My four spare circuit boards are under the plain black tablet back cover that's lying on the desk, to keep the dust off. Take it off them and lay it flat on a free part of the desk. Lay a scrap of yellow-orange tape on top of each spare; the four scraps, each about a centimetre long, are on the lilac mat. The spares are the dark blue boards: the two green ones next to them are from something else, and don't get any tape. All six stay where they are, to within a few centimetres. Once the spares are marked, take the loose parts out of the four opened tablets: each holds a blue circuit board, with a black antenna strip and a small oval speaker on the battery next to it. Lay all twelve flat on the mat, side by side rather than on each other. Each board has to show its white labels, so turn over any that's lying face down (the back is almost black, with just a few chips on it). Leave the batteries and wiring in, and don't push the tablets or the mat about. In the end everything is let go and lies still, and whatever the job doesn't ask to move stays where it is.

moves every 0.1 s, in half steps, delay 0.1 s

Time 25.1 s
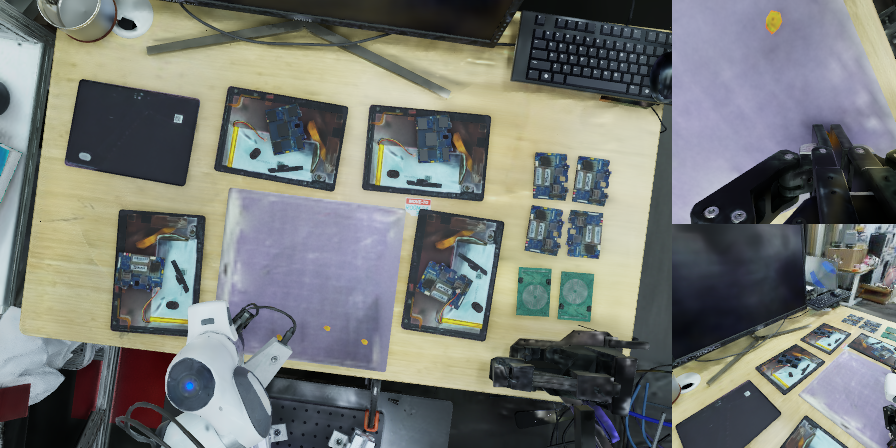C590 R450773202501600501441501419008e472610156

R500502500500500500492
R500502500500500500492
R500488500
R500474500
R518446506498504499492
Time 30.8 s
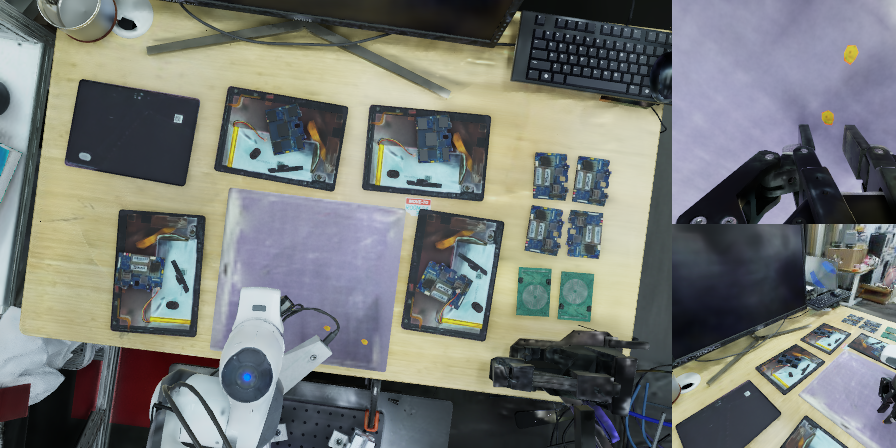C590 R465769211495600506424500435028e474609153

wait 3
R497506500
R496510502
R493512502
R493518502
R493524502
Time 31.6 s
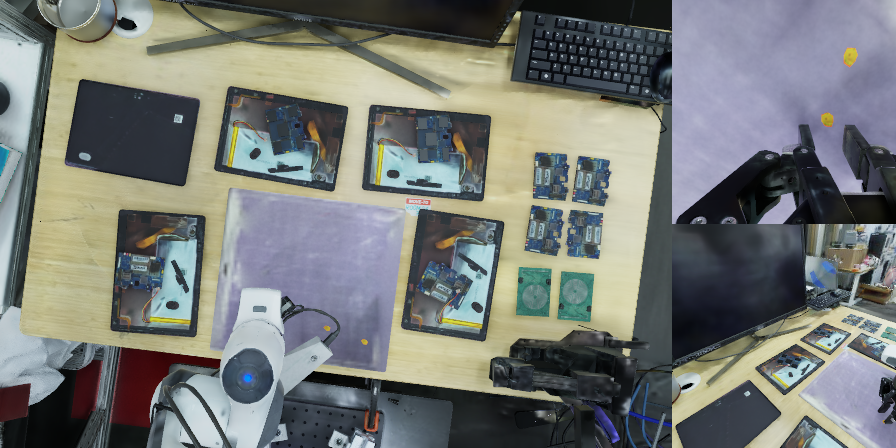C590 R465769211495600506424500435028e474609153

R492528504
R494532505
R495534506
R496534509
R496534512
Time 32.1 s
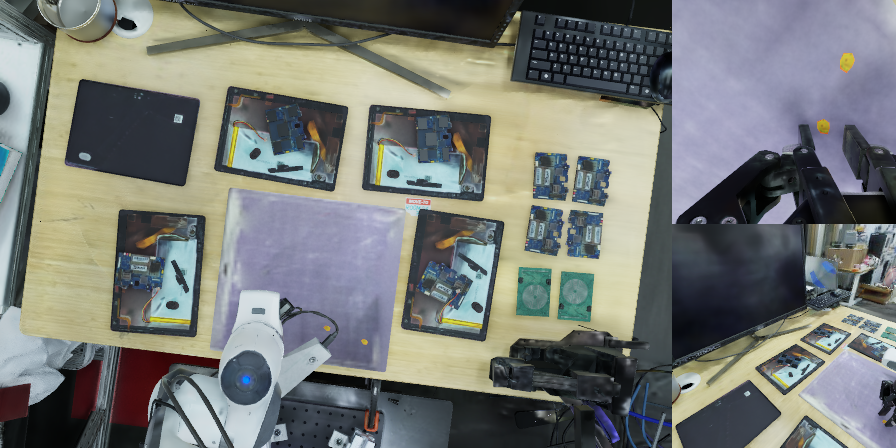C590 R465772210496600506425501434028e474610156

R495534514
R495534514
R495534514
R500500500500500500500
hold
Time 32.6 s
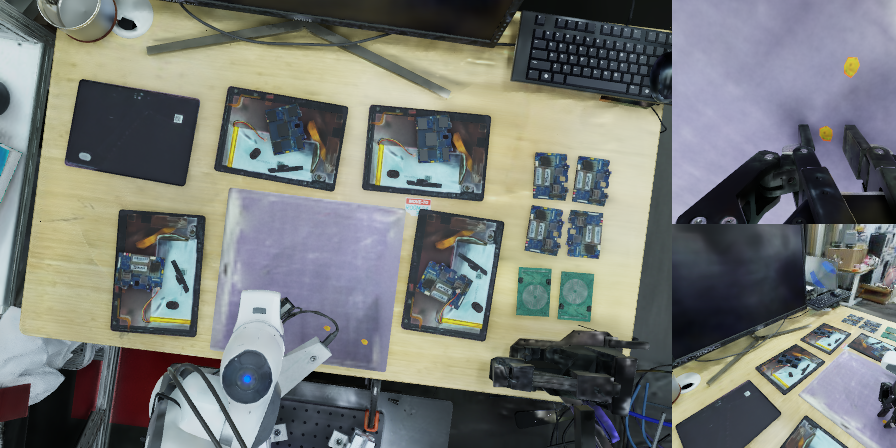C590 R465773210496600506425501434029e474611159

hold
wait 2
R497500500500500500472
R497500500500500500472
R497500500500500500475
R500502500500500500485
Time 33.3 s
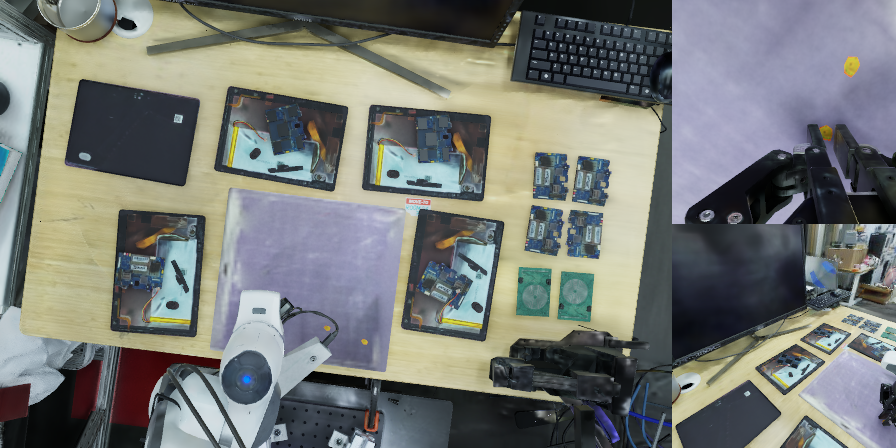C590 R465773210496600507425501434008e474611158

R499502502500500500492
R499502502500500500492
R499488502500500500492
R499474502
R518448506499504502492
R534428508497506500492
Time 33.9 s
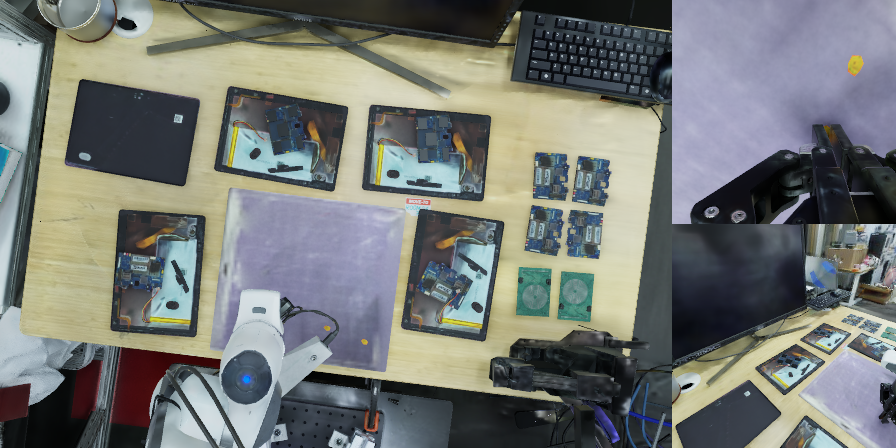C590 R466772211496600507425502434008e475610155

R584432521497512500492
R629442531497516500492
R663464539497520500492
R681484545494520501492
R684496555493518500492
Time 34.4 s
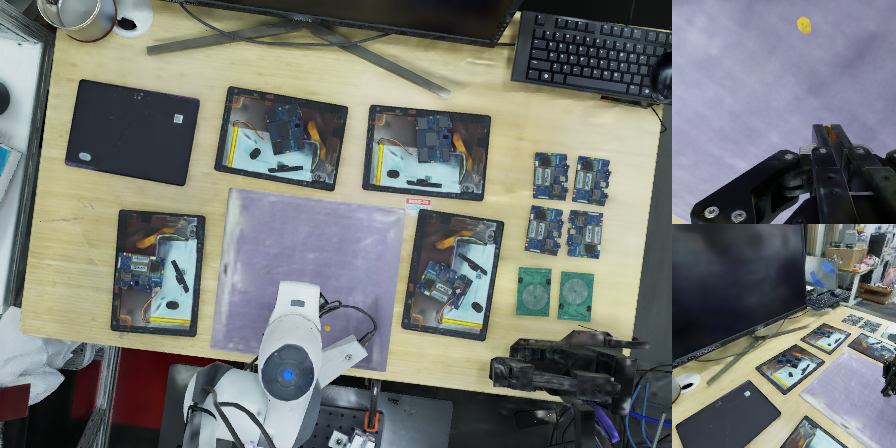C590 R487762216497600507418502442000e481607147

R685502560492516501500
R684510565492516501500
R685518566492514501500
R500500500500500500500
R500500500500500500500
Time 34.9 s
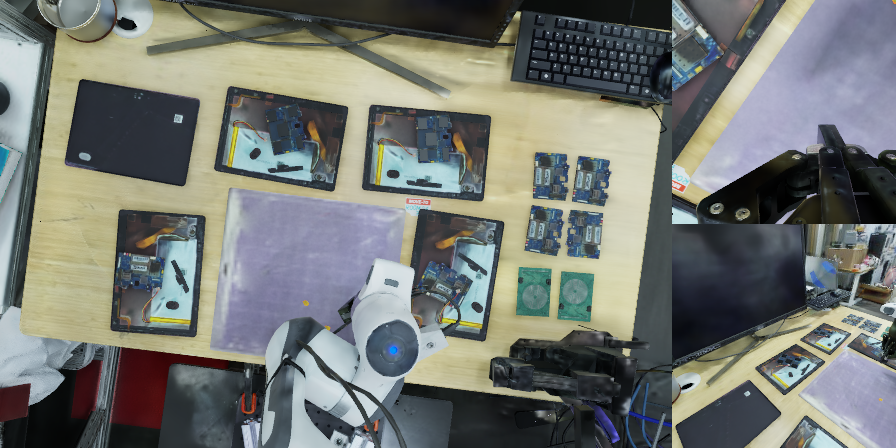C590 R518759225498600507412501452000e487608151

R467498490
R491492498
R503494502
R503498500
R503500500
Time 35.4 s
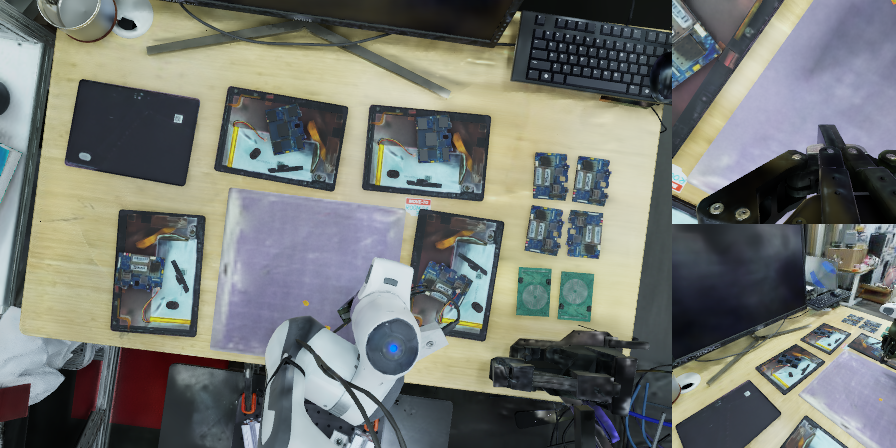C590 R514759224497600506413501450000e487608151

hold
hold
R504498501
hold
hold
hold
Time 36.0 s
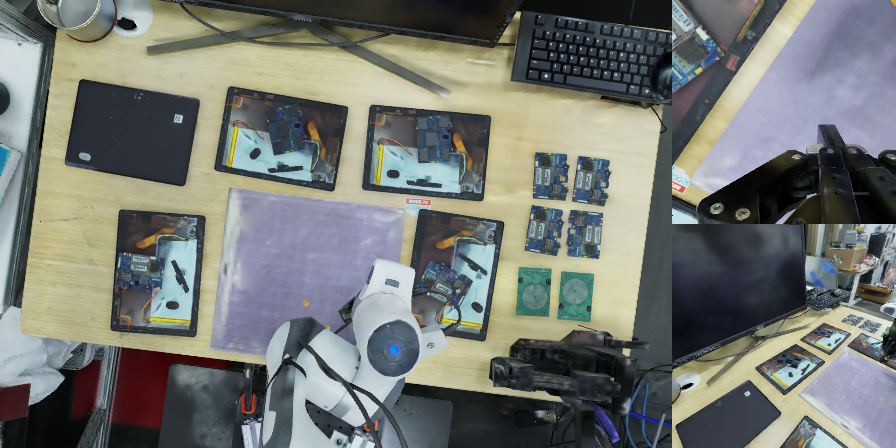C590 R514759224497600507413501451000e487608150

hold
hold
hold
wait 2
R475502494
R448502486497500498500
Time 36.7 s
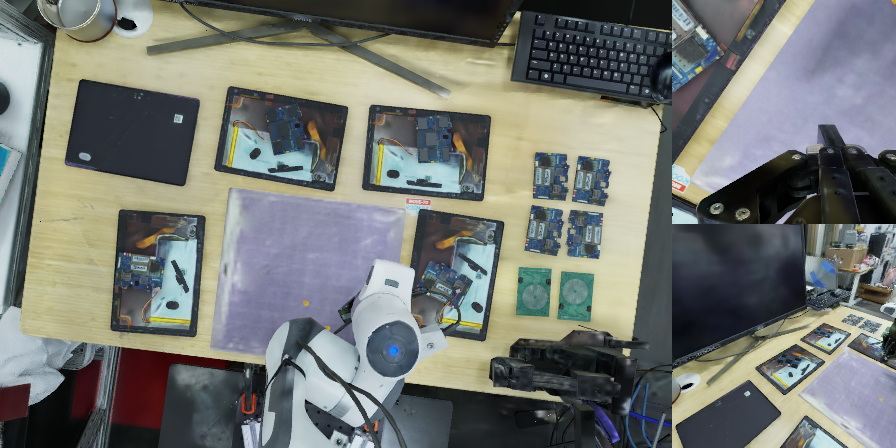C590 R514759224497600507413501452000e486607150

R400502473494502498500
R362500464492502497500
R347516461492502497528
R348530459494502495528
R398544469495502496524
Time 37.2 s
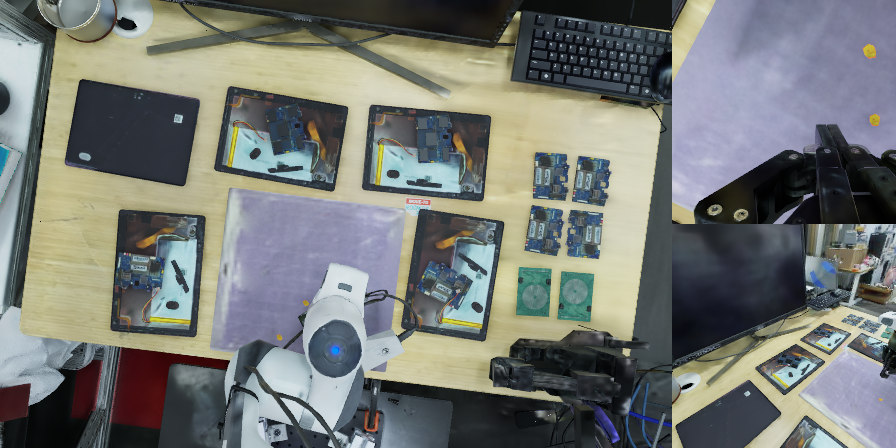C590 R491762218500600502412501452012e483607148

R443554483497502498516
R482550494497502500507
R498548503
R499536504
R500526507
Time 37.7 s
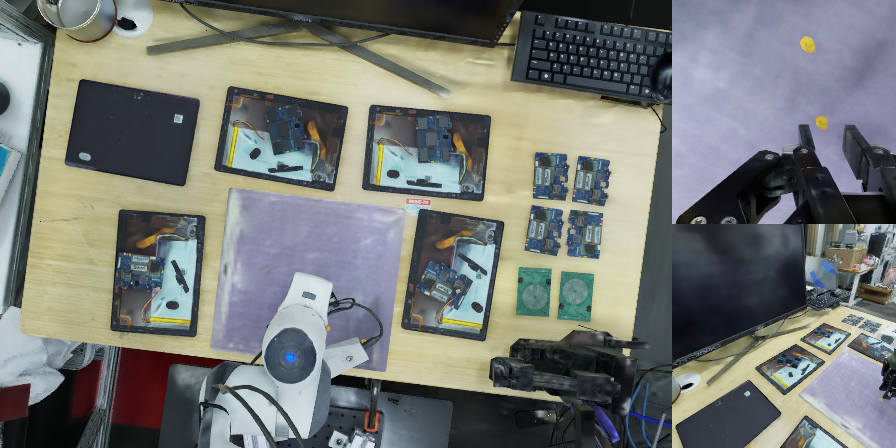C590 R484768215501600502412501453028e481608152

R500518510
R500512513
R500512513
R500512513
R500512510
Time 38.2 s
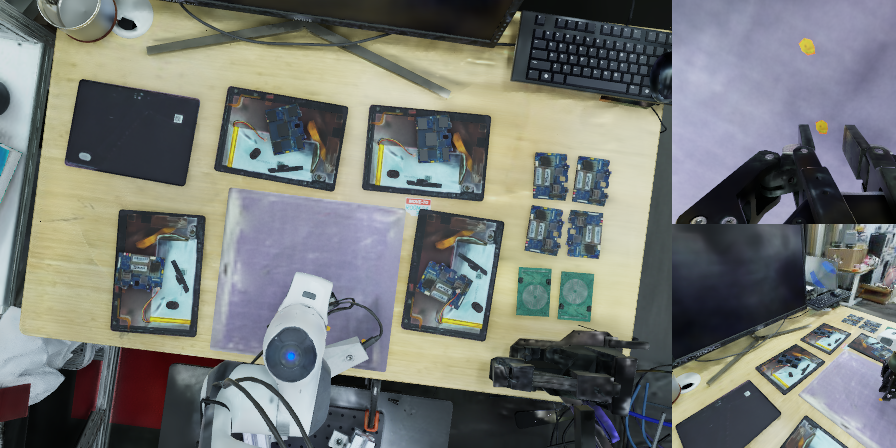C590 R484768215500600502412501453028e481609154

R500510507
R500506503
hold
hold
hold
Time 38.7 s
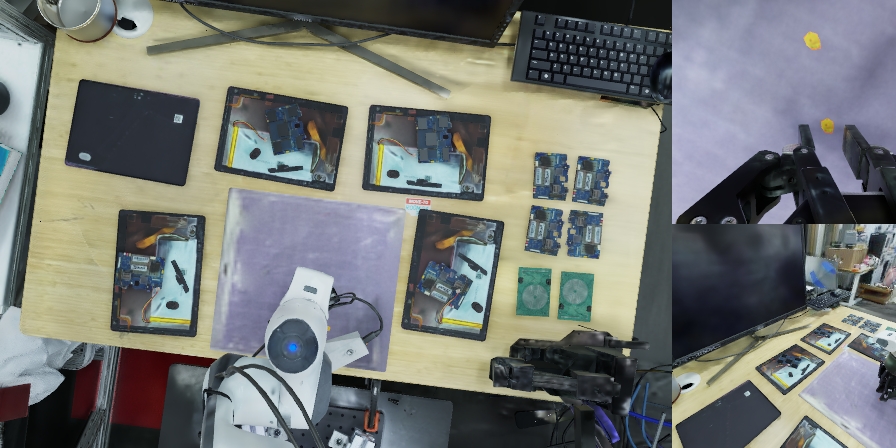C590 R485770216500600501411500454028e482610157

R498496499
R498496499
hold
hold
hold
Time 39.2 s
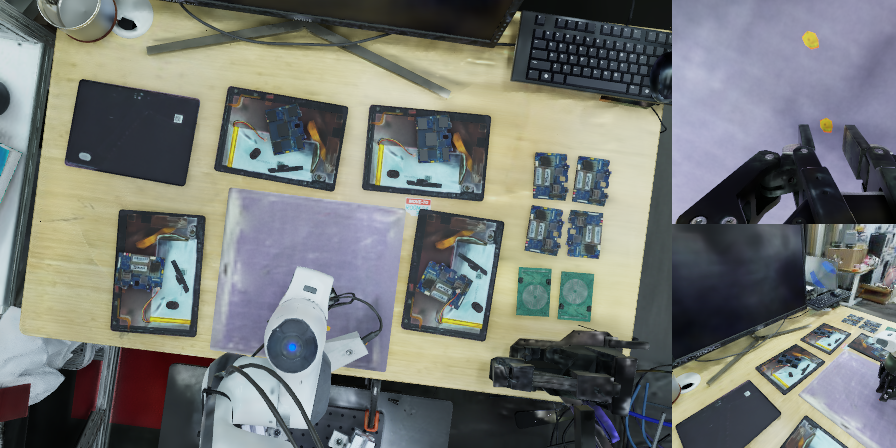C590 R484770216500600501411500454028e481610157

hold
hold
hold
hold
hold
hold
